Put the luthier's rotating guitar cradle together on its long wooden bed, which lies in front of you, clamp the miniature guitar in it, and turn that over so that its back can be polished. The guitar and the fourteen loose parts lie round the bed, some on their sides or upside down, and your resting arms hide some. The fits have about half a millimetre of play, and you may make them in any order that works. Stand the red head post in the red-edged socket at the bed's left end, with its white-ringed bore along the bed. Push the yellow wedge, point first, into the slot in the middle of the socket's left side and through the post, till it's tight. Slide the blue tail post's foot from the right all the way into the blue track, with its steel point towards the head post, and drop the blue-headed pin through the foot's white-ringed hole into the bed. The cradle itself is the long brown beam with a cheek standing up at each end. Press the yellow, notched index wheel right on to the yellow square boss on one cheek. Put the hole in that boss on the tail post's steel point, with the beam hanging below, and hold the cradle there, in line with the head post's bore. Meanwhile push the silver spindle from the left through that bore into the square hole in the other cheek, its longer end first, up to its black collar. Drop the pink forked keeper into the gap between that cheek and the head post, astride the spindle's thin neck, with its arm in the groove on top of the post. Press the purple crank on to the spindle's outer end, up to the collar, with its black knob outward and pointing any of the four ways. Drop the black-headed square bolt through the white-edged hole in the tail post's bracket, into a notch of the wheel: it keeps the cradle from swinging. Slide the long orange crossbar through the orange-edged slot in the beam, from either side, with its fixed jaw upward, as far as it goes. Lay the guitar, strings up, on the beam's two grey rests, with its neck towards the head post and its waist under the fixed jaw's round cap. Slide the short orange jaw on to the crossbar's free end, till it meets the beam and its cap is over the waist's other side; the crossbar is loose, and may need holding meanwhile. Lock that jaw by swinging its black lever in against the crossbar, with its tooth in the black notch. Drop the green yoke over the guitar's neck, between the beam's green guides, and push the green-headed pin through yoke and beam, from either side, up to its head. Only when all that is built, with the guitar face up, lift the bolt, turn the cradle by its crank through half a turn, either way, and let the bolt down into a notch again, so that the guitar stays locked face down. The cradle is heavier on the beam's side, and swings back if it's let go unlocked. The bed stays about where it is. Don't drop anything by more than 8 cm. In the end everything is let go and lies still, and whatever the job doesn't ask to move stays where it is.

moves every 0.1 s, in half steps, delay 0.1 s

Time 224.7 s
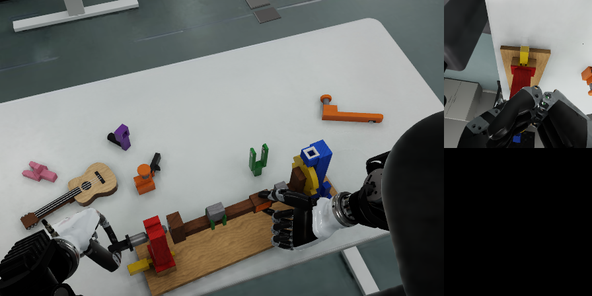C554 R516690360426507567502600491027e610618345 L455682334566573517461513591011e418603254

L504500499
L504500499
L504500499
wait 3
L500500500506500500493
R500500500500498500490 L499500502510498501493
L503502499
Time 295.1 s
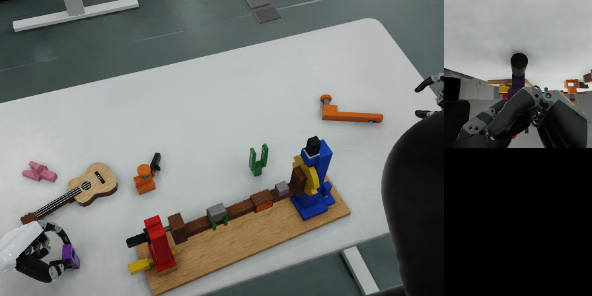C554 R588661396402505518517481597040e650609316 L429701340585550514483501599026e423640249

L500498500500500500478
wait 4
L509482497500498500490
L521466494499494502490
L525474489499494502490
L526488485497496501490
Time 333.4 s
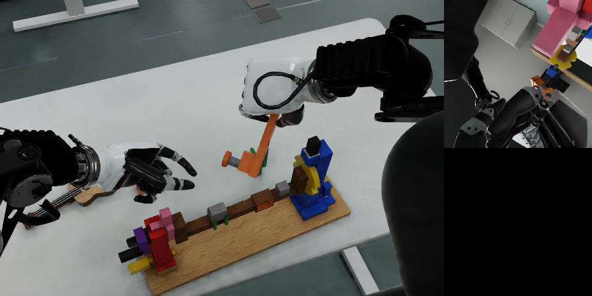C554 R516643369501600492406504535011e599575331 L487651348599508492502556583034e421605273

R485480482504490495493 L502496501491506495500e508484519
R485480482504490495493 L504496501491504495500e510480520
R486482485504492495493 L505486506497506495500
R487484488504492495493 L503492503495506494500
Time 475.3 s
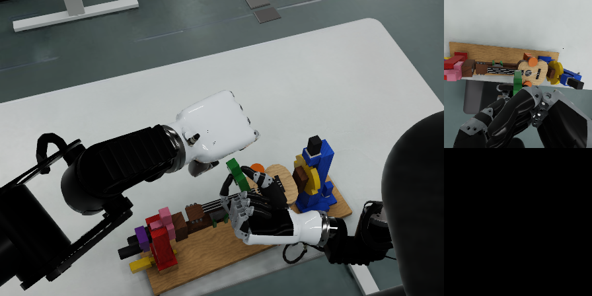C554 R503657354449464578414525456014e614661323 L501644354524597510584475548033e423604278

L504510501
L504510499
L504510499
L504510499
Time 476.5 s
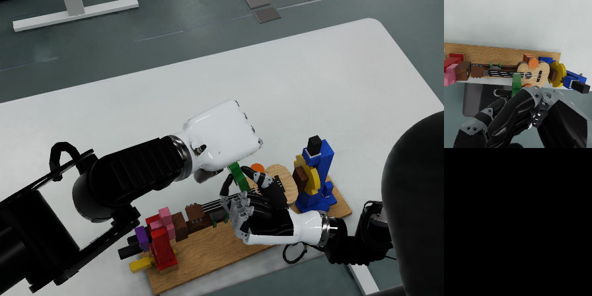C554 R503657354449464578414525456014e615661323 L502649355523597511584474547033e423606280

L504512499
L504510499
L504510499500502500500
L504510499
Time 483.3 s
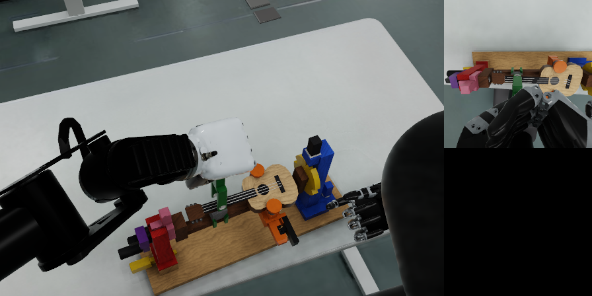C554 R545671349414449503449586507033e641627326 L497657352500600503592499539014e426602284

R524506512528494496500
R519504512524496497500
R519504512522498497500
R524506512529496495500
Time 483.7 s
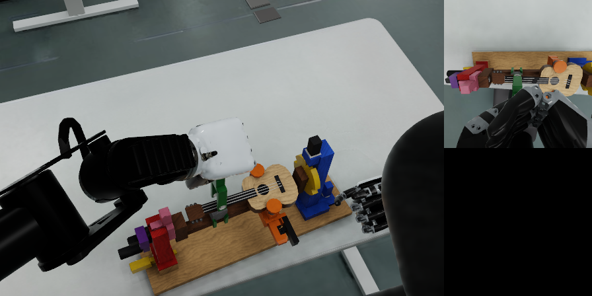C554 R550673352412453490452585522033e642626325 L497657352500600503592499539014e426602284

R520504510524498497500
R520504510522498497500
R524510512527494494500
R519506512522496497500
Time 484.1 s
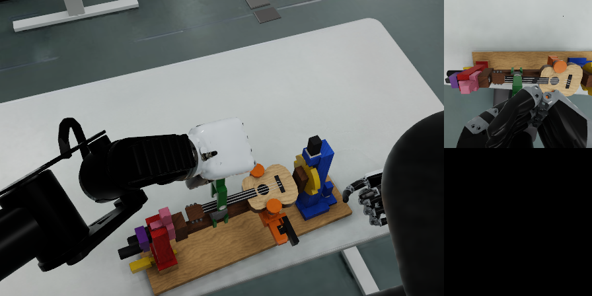C554 R554674353411459479454582535033e643625324 L497657352500600503592499539014e426602284

R518508510522496497500
R520512509525494493500
R518510510521496494500
R517512507521494494500
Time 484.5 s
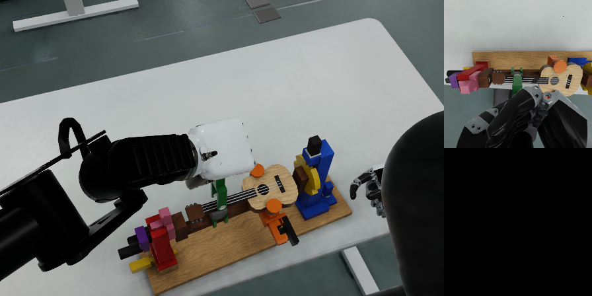C554 R558677356411468468456576548033e644624323 L497657352500600503592499539014e426602284

R518518508523492493500
R516516509521494492500
R513518506519492492500
R513520504519490492500
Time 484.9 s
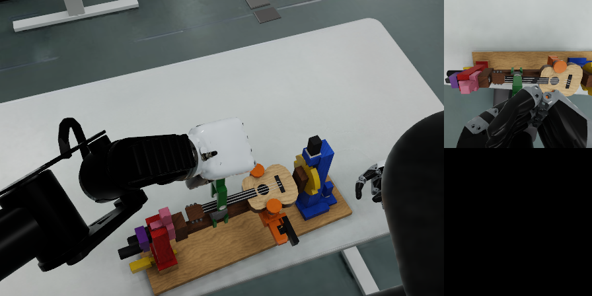C554 R561680357411478460457571556033e644624323 L497657352500600503592499539014e426602284

R511522506519492492500
R505512504512496495500
R505514504512494495500
R507520504518490491500
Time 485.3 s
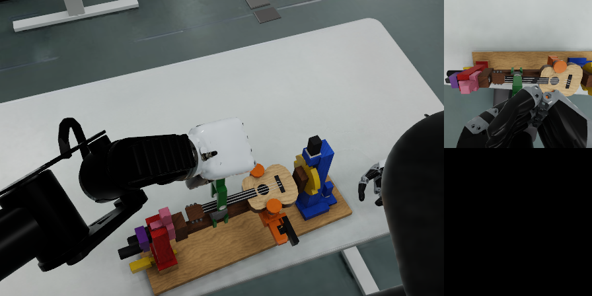C554 R564685358413490452458566563033e644624323 L497657352500600503592499539014e426602284

R508522507520490490500
R503510505512494495500
R503510505513492498500
R506518508521488494500
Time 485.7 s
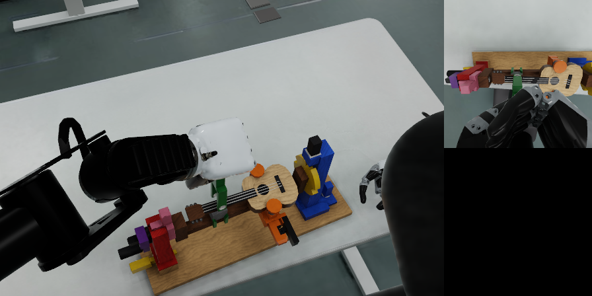C554 R565688359415500447458561567033e644625323 L497657352500600503592499539014e426602284

R505518510521490494500
R505518512523488495500
R508520515525486493500
R505514512520490496500
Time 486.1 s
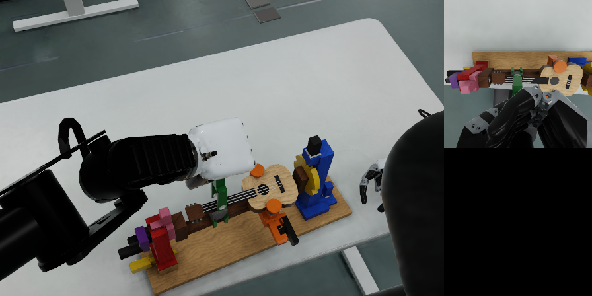C554 R567693361422516440454551573033e643626324 L497657352500600503592499539014e426602284

R504512514520490498500
R508518515525486495500
R505514512520488496500
R506510513520488498500
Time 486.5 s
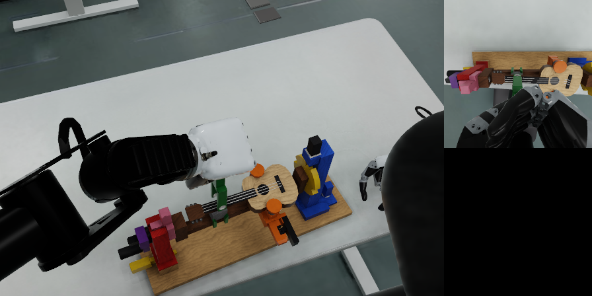C554 R568696364427527437450542576033e642626325 L497657352500600503592499539014e426602284

R512514514524488497500
R512512514520490496500
R515510511518490495500
R518510516521488494500
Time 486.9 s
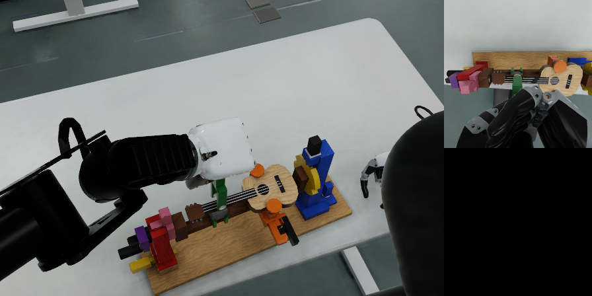C554 R571699366433538436444531577033e642626325 L497657352500600503592499539014e426602284

R520510517521488494500
R520506517521490494500
R522506516519490493500
R525504514519488493500
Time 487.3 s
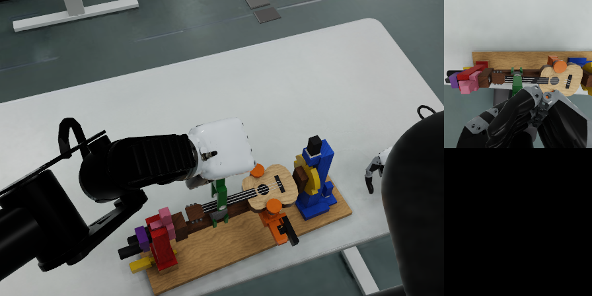C554 R575701369441551438439522576033e642626325 L497657352500600503592499539014e426602284

R517502512514492496500
R517502512512494495500
R521504513514492496500
R523502514516492497500
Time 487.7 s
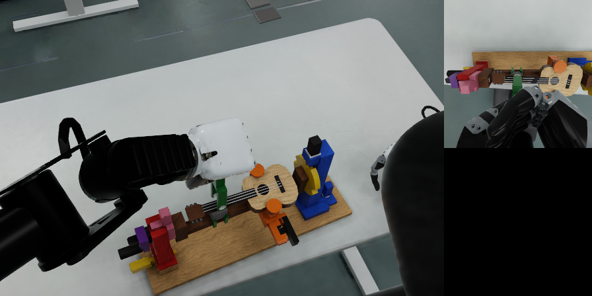C554 R578701372447560440435516574033e643625324 L497657352500600503592499539014e426602284

R522502511514494494500
R517502505508496496500
R513502504508496496500
R515502507512494495500
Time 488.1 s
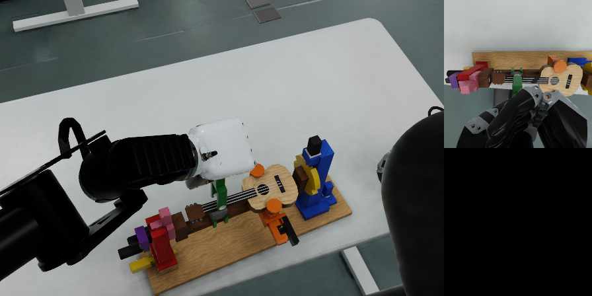C554 R582702374452567444432512572033e644624323 L497657352500600503592499539014e426602284

R515500507511494497500
R513502504509496499500
R513502504508496496500
R511502504506496495500
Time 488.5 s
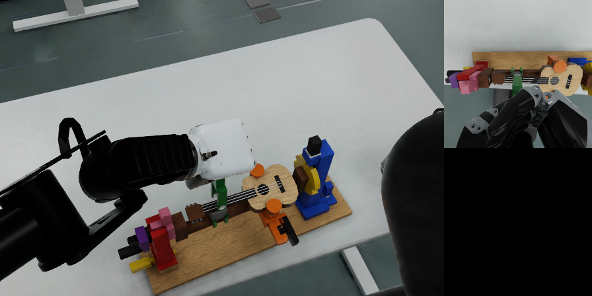C554 R585702375455572447429508570033e644623323 L497657352500600503592499539014e426602284

R509500505507496498500
R510500503507498498500
R512502502507498498500
R511500499507496498500
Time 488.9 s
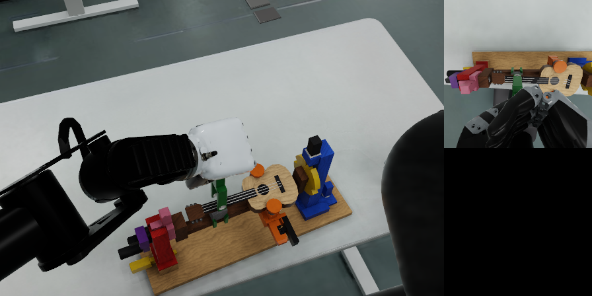C554 R586702376458575450428506569033e645622322 L497657352500600503592499539014e426602284

R511500499507496498500
R510500501509498499500
R510502501509498497500
R511502499508498496500
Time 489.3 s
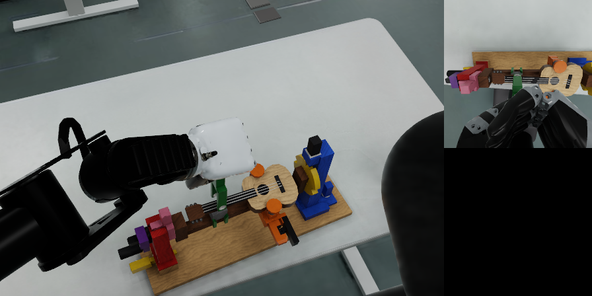C554 R588702376460579454426502568033e646622321 L497657352500600503592499539014e426602284

R511500499507498498500
R513500500507496498500
R509500499
hold
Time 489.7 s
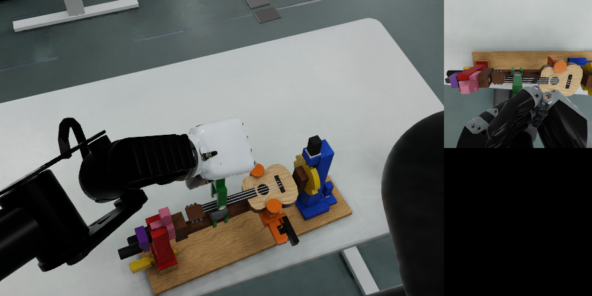C554 R590702377462582457425500566033e647621320 L497657352500600503592499539014e426602284

hold
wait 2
L501502496504500501490
L502502492508498502490
L504504489507498504490
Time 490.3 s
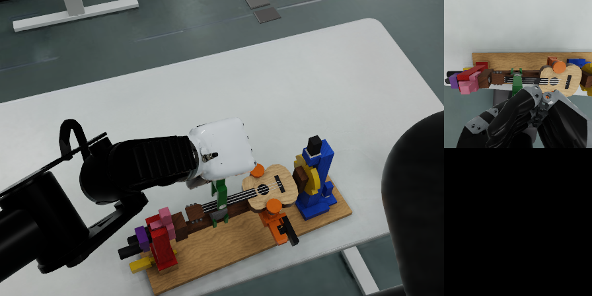C554 R590702377462582457425500566033e647621320 L497657352499600506592499540014e425602283

L501504492
L501504492506500502490
L501504492508498502490
L502506486508500502490
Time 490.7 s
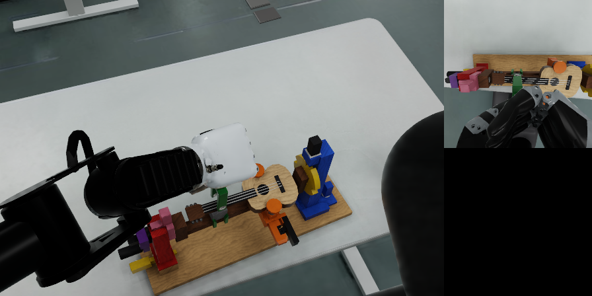C554 R590702376462582457425500566033e647621320 L498657351497599510591499540014e425602282

L501504490
L499506496
L500508500
L500512500
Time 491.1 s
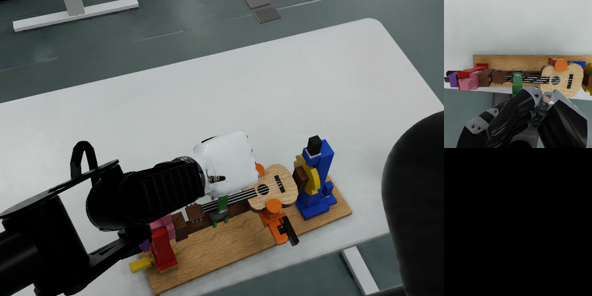C554 R590702376462582457425500566033e647621320 L498658350496599513592498540014e424603281

L502512501
L502512501
L502510501
L502510501
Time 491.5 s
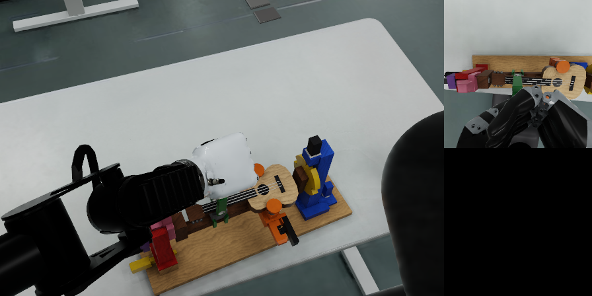C554 R590702376462582457425500566033e647621320 L497660350496599513592498540014e424604282

L502512501
L502512501
L502512501
L502512501
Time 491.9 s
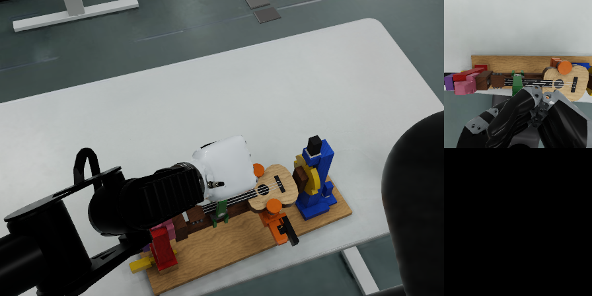C554 R590702376462582457425500566033e647621320 L497662350496599513592499540014e424605282

L502512501
L502510501
L502508501
L502510501
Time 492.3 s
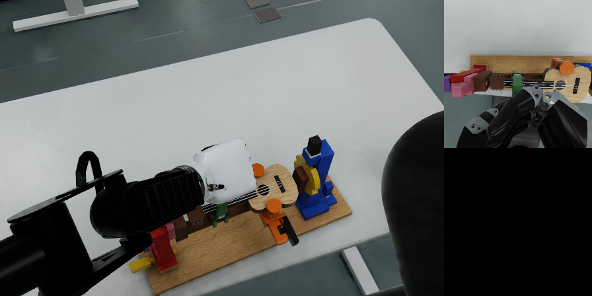C554 R590702376462582457425500566033e647621320 L497664350496599513592498540014e424606282

L500512500
L502512501
L502512501e505492506
L502510501e505492506
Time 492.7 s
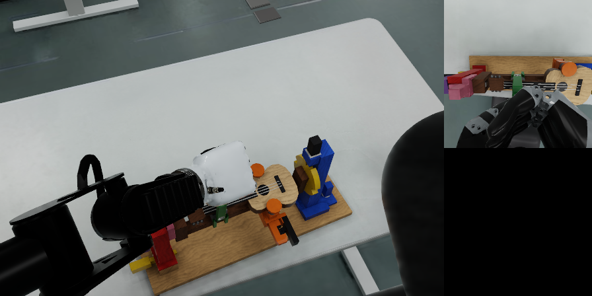C554 R590702376462582457425500566033e647621320 L497666350496599512592499540014e424606282

L503502503
L501508503
L501510503
L502510501
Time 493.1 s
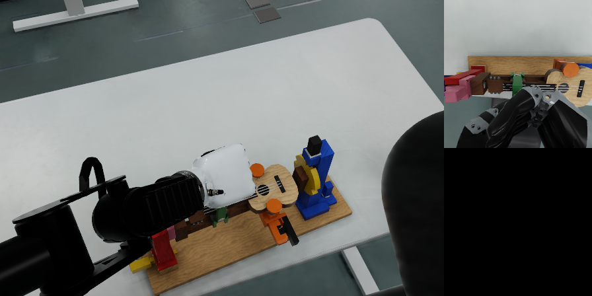C554 R590702376462582457425500566033e647621320 L497667351496599513592498540014e425606283

L500512500
L500512500
L502512501
L502510501e506492508
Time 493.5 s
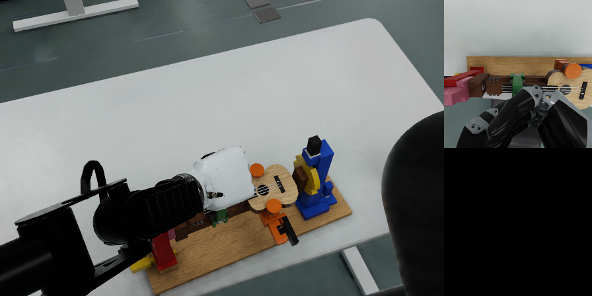C554 R590702376462582457425500566033e647621320 L497669351496599513592498540014e425606283

L502510501e506490508
L501506503
L501508503
L501510503
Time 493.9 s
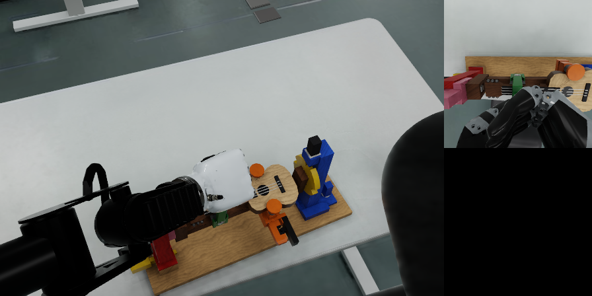C554 R590702376462582457425500566033e647621320 L497671351496599512592498540014e425605284

L501512503
L500512500
L500510500
L502506501e505492506
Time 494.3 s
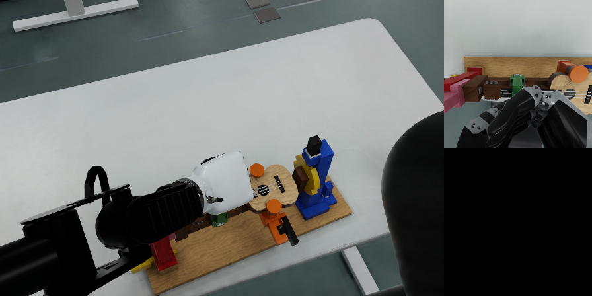C554 R590702376462582457425500566033e647621320 L497673351496599513592498540014e426606285

Le505490506
L500500500
hold
hold
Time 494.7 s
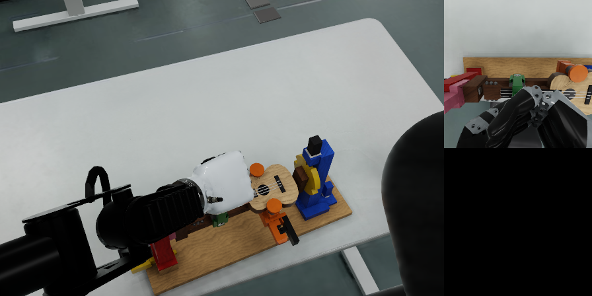C554 R590702376462582457425500566033e647621320 L497673351496599513592498540014e426605285

hold
R498504499 L500500500500500500523
R497508497 L500500500500500500523
R497510497502500501500 L500500500500500500514
R495510496
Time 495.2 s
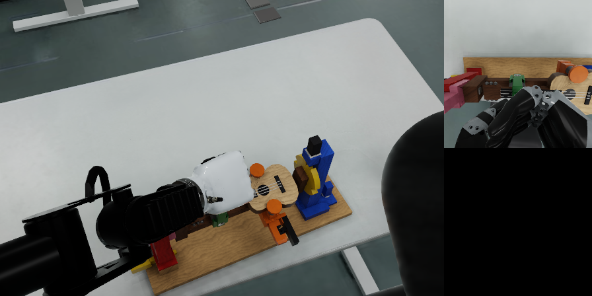C554 R590703376462582457425500566034e647621320 L497673351496599513592498540026e426605285

R495510496
R495510496500498500500
R495510496
R497510497 Le503488503
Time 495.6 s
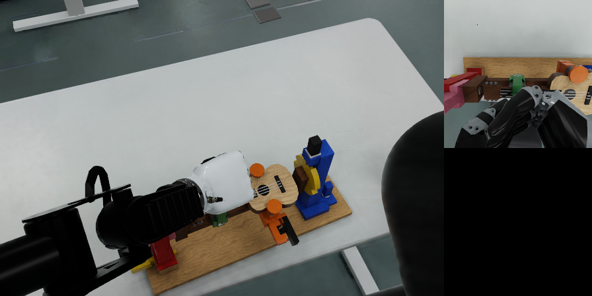C554 R589705375462582458424499565034e647622320 L497673351496599513592498540027e426605285

R497510497502498501500 Le505486504
R497510497 L503494505
R497510497
R496510499
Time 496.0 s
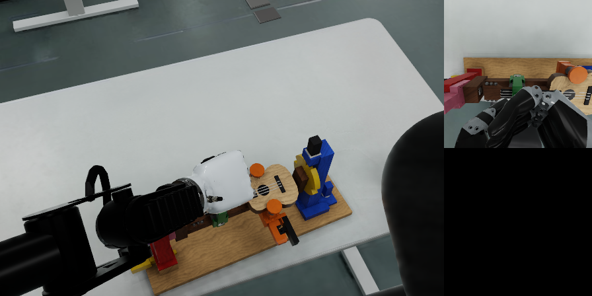C554 R589707375463583458424499565034e646623320 L497673351496599513592498540027e426603285

R496510499
R497510497501498498500
R497510497
R494508498
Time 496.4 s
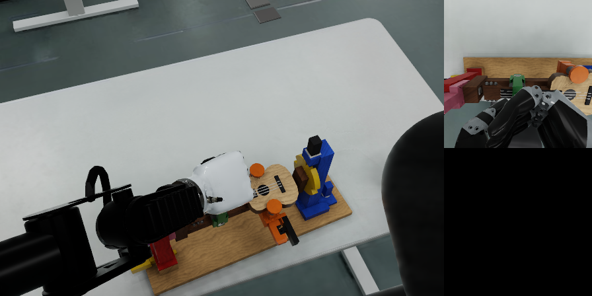C554 R588709374464583458423499564034e646624321 L497673351496599513592498540027e426603285

R494508498
R497510497
R498506499 Le503490503
Le503490503
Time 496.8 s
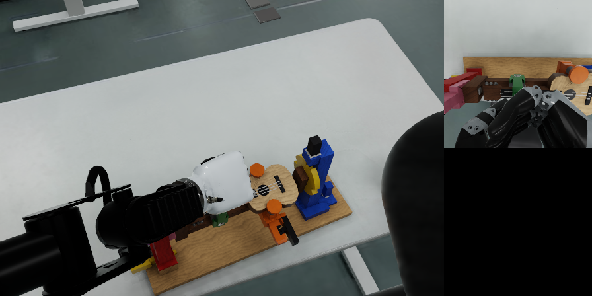C554 R588710373464583458423499564034e646624321 L497673351496599512592498540027e427603286

L501494503
hold
L499504497
hold
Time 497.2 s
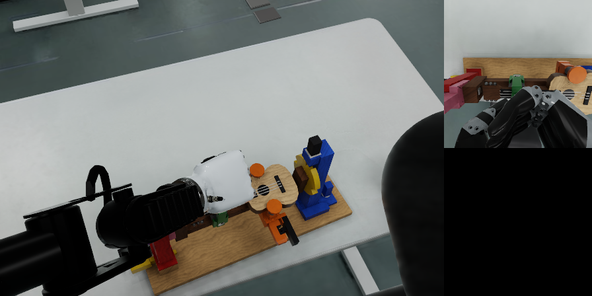C554 R588710373464583458423499564034e646624321 L497673351496599513592498540027e427602286

hold
hold
hold
R500500500502498501464
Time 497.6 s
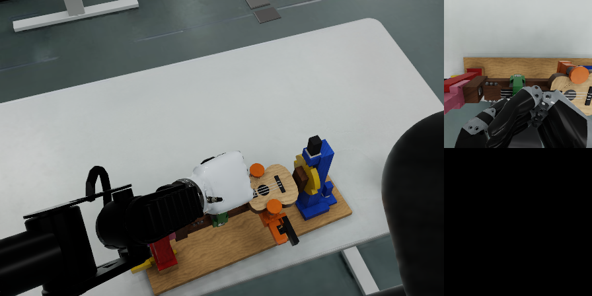C554 R588710374464583458423499564034e645624321 L497673351496599513592498540027e427602286

R500500500502498501464
R501500498500500500491
R501500498500500500490
R501500498500500500490
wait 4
R487482494 L494474498500500500508
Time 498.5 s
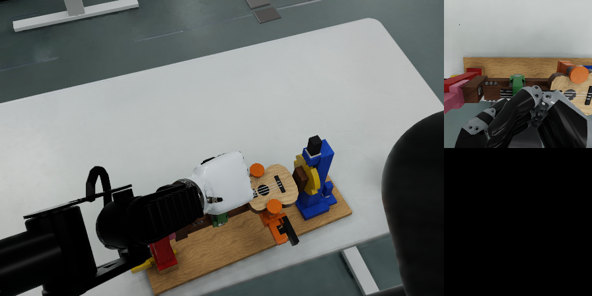C554 R588710373464583458423499564014e646624321 L497673351496599513592498540027e427601285

R475464488501496498490 L490450499502500501508
R455444482503490499490 L460432494504500501505
R442434479504488501490 L437426482
R432430476505486506490 L430412482
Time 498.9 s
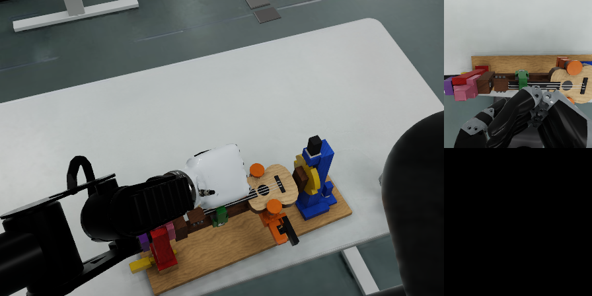C554 R581703370466584457420499560014e647620320 L493664349497599512592498538032e425597279

R429430473505482506490 L435402481505496504500
R430426469505482504490 L435402481504496501500
R434422471505484504490 L433404481
R456444480505488504490 L454440494499492496500
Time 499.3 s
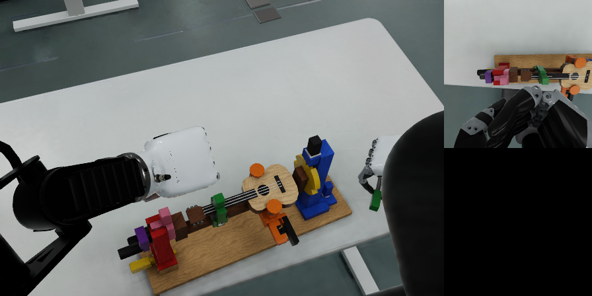C554 R567689363469584455414495550014e647616320 L482646343496599512593499538032e421591264

R476466490504494501490 L482478505497488495500
R486476491503496499490 L497498503494490498500
R486472491 L502500501492492498500
R486474491504496501490 L504498501493494496500
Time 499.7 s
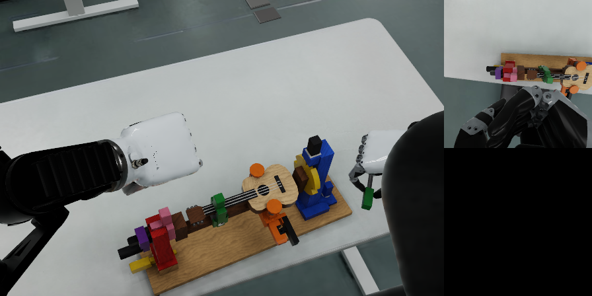C554 R561681360471584455411494546014e647614320 L478641343498600508590498544032e421590260

R485474493504496501490 L501498504495492496500
R486474491502496501490 L501500504495492496500
R489482494 L499500502496496499500
R489484494503498499490 L499498502496496499500
